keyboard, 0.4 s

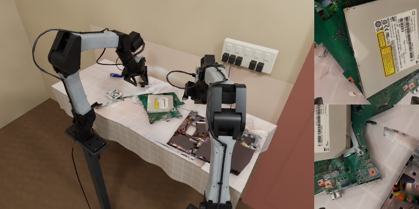R 143 657 815, -30 84 45, 94 34 -2, 55. L -76 645 925, 38 92 3, 91 -37 -20, 56. Camera 783, 0 64 76, 100 0 0

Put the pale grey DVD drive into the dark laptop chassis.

R> a24 f21 w33 q4 j2 L> d10 f23 s4 k2 q3 l2 x1
